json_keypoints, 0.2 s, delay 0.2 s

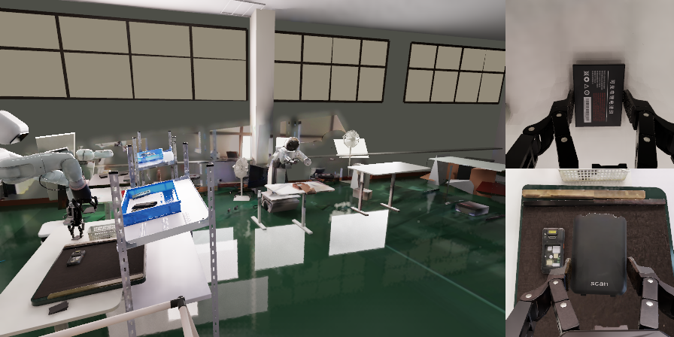R 455 34 376, -2 58 -82, 100 4 1, 60. L 226 508 13, -3 -9 -100, -96 29 0, 52. Camera 898 -1632 938, 32 92 -21, 95 -33 0
{"right": {"points": [457.3, -34.7, 474.0, 415.7, 32.9, 375.6, 495.2, 35.9, 376.2]}, "left": {"points": [229.3, 518.5, 132.5, 191.8, 518.6, 13.0, 260.5, 497.9, 13.0]}}

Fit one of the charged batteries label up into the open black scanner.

{"right": {"points": [457.3, -34.9, 473.8, 421.3, 33.1, 375.6, 489.5, 35.7, 376.1]}, "left": {"points": [236.6, 494.8, 178.0, 203.8, 489.2, 59.1, 259.4, 474.2, 58.4]}}
